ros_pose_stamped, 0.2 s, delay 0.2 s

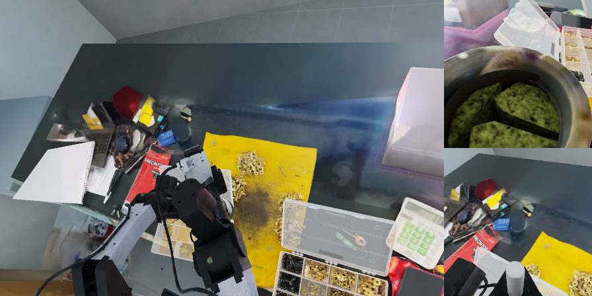R 418 180 344, 60 70 -38, 64 -71 -31, 5. L 340 167 143, 26 -93 -26, -96 -27 0, 71. Camera 322 -140 875, 25 43 -87, 30 -89 -35
right_pose: {position: {x: 0.4179, y: 0.1798, z: 0.3442}, orientation: {x: -0.802, y: -0.217, z: -0.459, w: 0.314}}
right_gripper: {position: 0.0054}
left_pose: {position: {x: 0.3399, y: 0.1669, z: 0.1426}, orientation: {x: 0.632, y: -0.478, z: 0.486, w: 0.369}}
left_gripper: {position: 0.0712}

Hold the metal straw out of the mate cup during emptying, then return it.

right_pose: {position: {x: 0.4278, y: 0.1674, z: 0.3463}, orientation: {x: -0.826, y: -0.221, z: -0.425, w: 0.299}}
right_gripper: {position: 0.0000}
left_pose: {position: {x: 0.3399, y: 0.1666, z: 0.1426}, orientation: {x: 0.632, y: -0.478, z: 0.486, w: 0.369}}
left_gripper: {position: 0.0299}
